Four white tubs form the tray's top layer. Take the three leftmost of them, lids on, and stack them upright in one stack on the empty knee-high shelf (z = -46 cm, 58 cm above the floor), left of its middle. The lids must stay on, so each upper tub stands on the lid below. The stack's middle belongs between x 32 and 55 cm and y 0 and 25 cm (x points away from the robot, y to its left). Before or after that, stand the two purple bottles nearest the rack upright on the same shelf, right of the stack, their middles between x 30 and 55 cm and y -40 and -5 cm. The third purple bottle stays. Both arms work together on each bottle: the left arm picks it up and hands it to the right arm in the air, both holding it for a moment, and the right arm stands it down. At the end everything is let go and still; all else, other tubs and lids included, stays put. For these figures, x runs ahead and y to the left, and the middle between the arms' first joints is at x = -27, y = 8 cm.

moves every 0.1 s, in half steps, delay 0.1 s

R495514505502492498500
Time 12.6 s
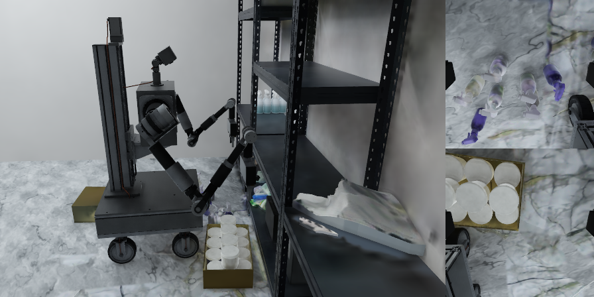C520 R521680593502600498511498401082e469677576 L511692805501600499511499401082e445677803

R490530515506482497500 L499502504
R483552520511470493500 L499502506
R479566525513462492500
R472576527513458492500
R472578529515456492500
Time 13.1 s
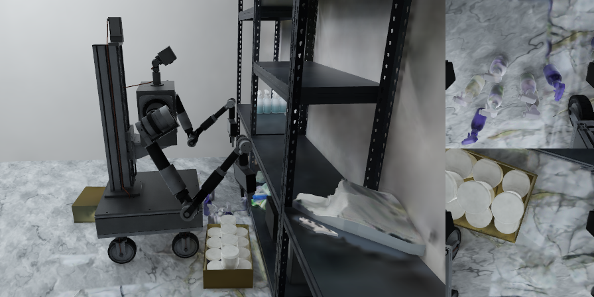C520 R520692599510599508539504408082e455683573 L511692805501600499511499401082e445677803

R470580526515456492500e402520461
R470580526515458492500e405512457
R468580526513458494500
R468580526513456492500
R470580526515456492500
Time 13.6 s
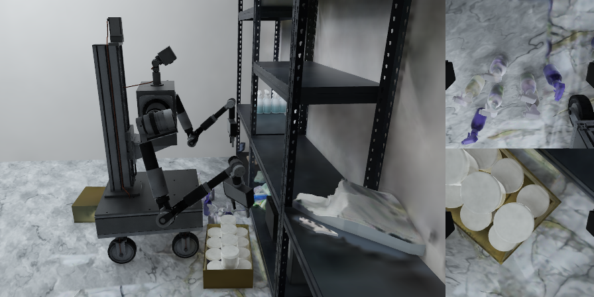C520 R514712606514596526574507433082e433686564 L511692805501600499511499401082e445677803

R468578526515458494500
R470578526515458492500
R470578526515458492500
R470578526515458492500
R472576529515456492500
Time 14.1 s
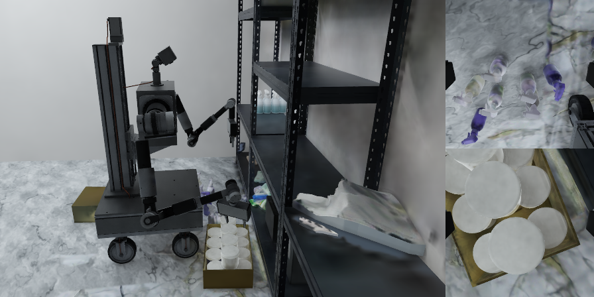C520 R509732612509590542595504470082e419685558 L511693805501600499511499401082e445677803

R472572527513460492500
R477568525513464492500
R479552521511472495500
R486534516508480499500
R493514511504490499500
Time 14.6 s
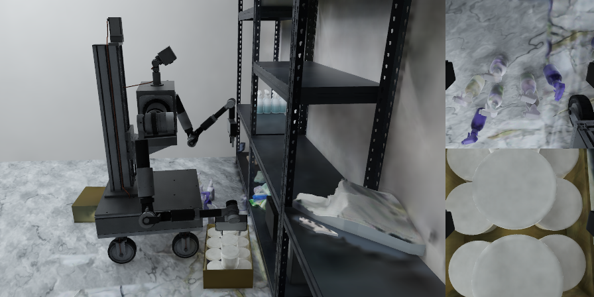C520 R502749617499586552600500502082e416685557 L511692805501600499511499401082e445677803

R497502506
R498500504
R498500504
R497498506
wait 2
R499522504
R499542506
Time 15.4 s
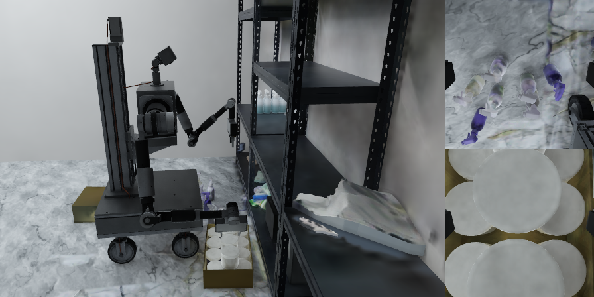C520 R503750618500585552600498502082e417685557 L511693805501600499511499401082e445677803

R495562507
R495574507
R494566511
R496556516
R498540518
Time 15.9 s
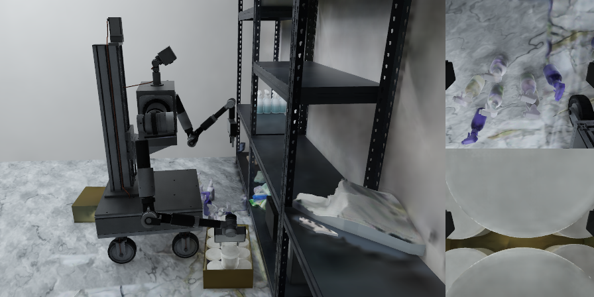C520 R502767620500585552600499502082e416687561 L511693805501600499511499401082e445677803

R498530518
R500524516
R498522514
R498520514
R498520514
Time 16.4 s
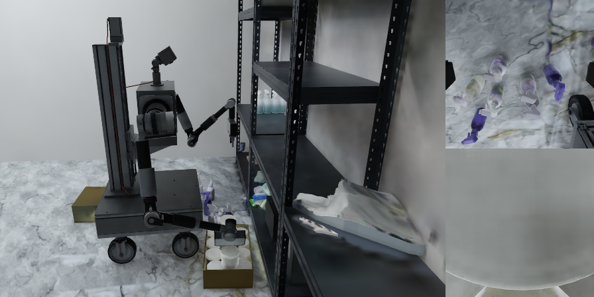C520 R502774623500585552600499502082e418688565 L511693805501600499511499401082e445677803

R499510510
R499502504
R500500500500500502475
R500500500500500502475
R500500502500500500477
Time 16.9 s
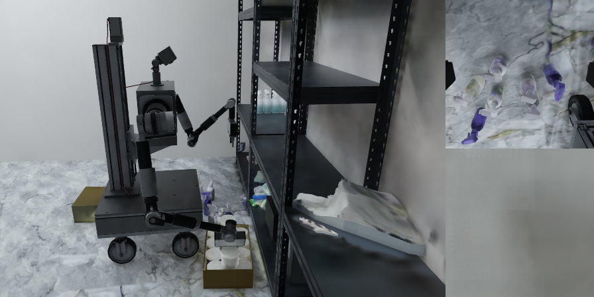C520 R502775624499585552600500503082e418688566 L511693805501600499511499401082e445677803

R500500502500502500477
R500500500500500500477
hold
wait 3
R500476498 L489514489
R499454496 L477530479500502500500
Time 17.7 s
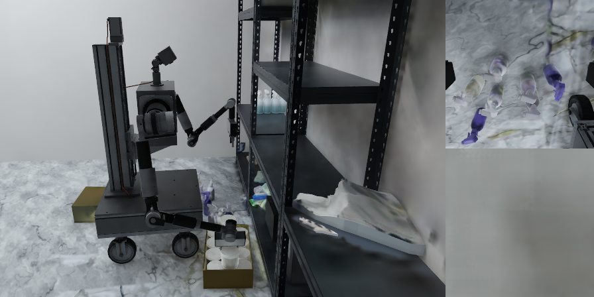C520 R501774625499585552600500503081e418688566 L510694805500600499511499401082e442678802

R501422496 L458554464500504500493
R502398496 L447568455500506500494
R505384505 L438580448500508502493
R508378513 L435584443500506502494
R516380534500502498490 L433586443500506502492e402534459
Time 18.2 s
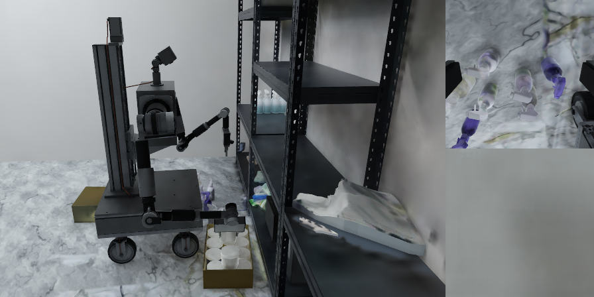C520 R501748626498585552600501503081e419687563 L498711793501600500507500400072e425686798

R522384549 L433586443500506502493e401528457
R523388555500502498490 L431586441500506502492
R525388558500504498490 L431586443500508502494
R524386562 L431586443500508502492
R524386562 L431584443500506502493
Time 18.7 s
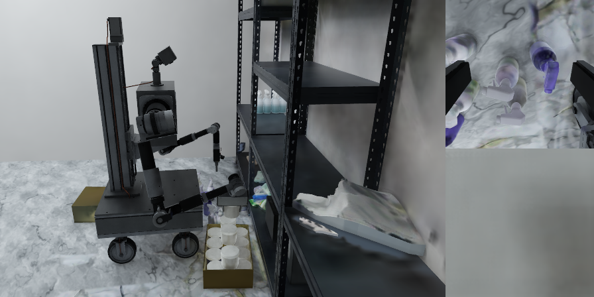C520 R506718639500586551600501499081e432688569 L482733779501600500501500400058e401691790

R524386560502502496490 L434578447500506502493
R526386560 L442572452500506502495
R524386562502502498490 L456554464e449496477
R526384562500504498490 L467536476e462496479
R524384562 L484518486
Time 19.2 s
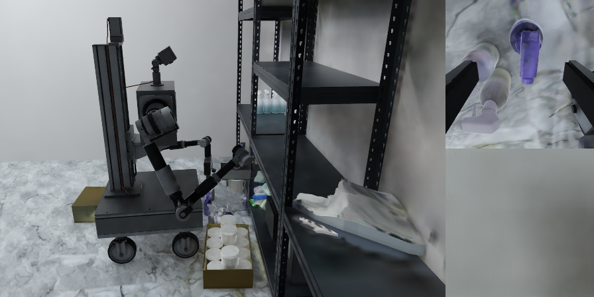C520 R512689654501586551600501496081e454685585 L469748768500600500497500400052e385691787

R524384564 L495506495
R524384562502502496490
R524382562
R524384564502502498490
R526386564500504498490
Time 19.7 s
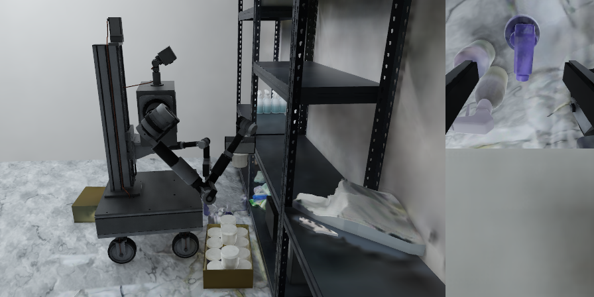C520 R518660670503586552600500493081e477672604 L468749768500600500497500400052e383691786

R548402567500514498490
R567420571502524498490
R586460564500534498490
R597490557500542498490 Le495500489
R602510550500544500490 Le495500489
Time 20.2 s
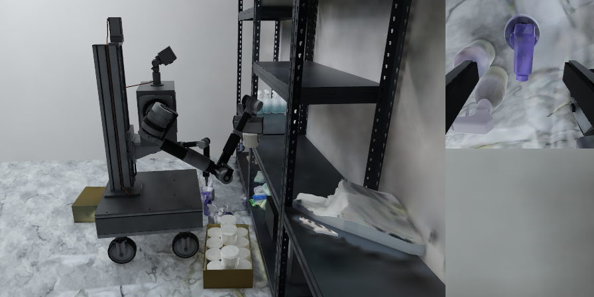C520 R537645686518585549594499466081e490658619 L469749767500600500498500400052e383691785

R601516547500544500490
R593516544500540500490
R585514543500536500490
R564510533500528500490
R544506522500520500490
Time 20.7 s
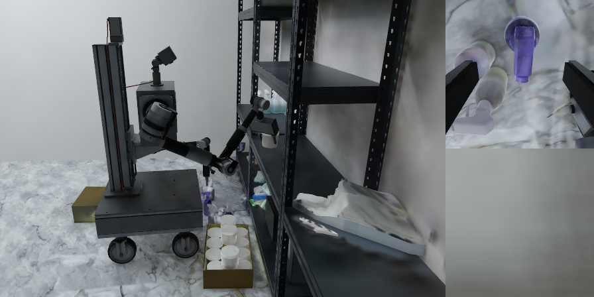C520 R561650696534585539576499435081e492653625 L469749767500600500498500400052e383691784

R521502511500510500490e510490499
R503500504e507496493
hold
hold
hold
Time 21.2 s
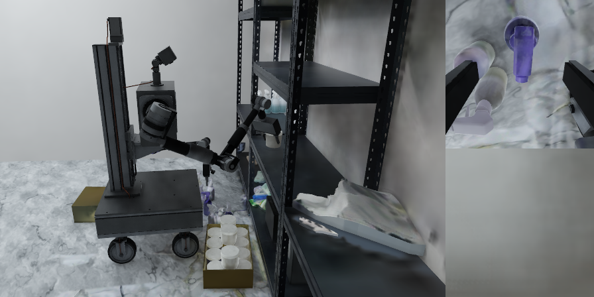C520 R563650698536585538573499432081e493651627 L469749767500600500498500400052e383691784

hold
hold
R500508500 L498520498500504500492
R500518500 L499542496500508500492
R500524500 L497558496500506500492
R500524498 L496566498500506500494
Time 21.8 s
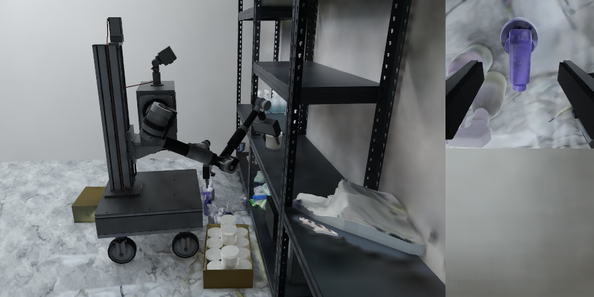C520 R563653698536585538573499432081e492652626 L469756766501600499494499400042e382691785

R498522498 L494560499
R498522500 L496550501
R500514500 L498542502
R500504500e506500489 L500538502
Re507498489 L500522500502498500460
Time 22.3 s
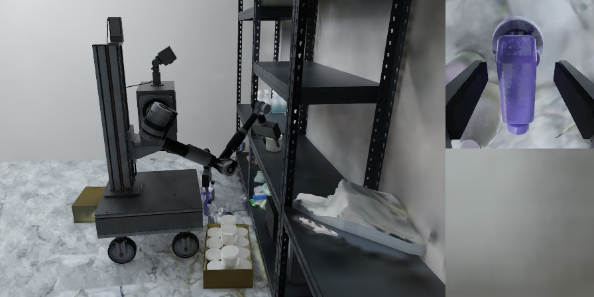C520 R564655698537585539574499432081e491654625 L468770766501600499492499400040e381690787

L498506500502500500460
L500500500500500500483
L500500500500500500483
L500500500500500500483
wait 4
R500502500500500500514 L500476500
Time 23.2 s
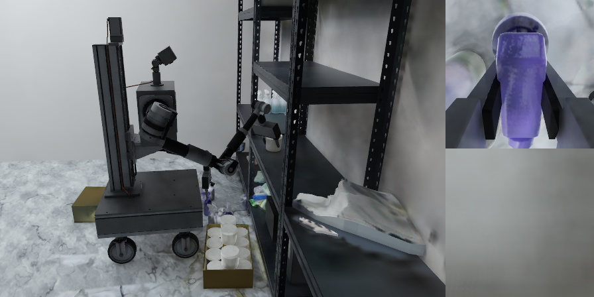C520 R564655698537585539574499432081e492655624 L468771766500600500492500400017e381690786

L500452500
R484496482 L502422498
R470492468 L502398498
R447490457500490500500 L506384497498500500490
R428490448500480500500 L508378497500500502490
